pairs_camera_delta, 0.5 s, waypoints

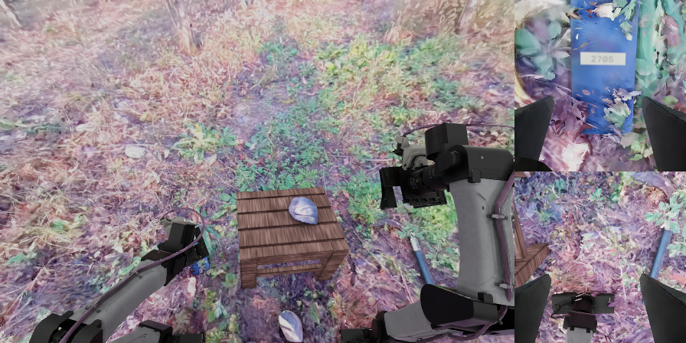R 388 88 604, 2 28 96, 100 -5 -1, 87. L -236 297 783, -16 13 98, 91 -37 20, 87. Camera 823, -2 -69 -73

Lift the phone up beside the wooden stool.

L: position x=+6 y=+7 z=+27 rotation rx=+0.2 ry=-2.1 rz=+3.0
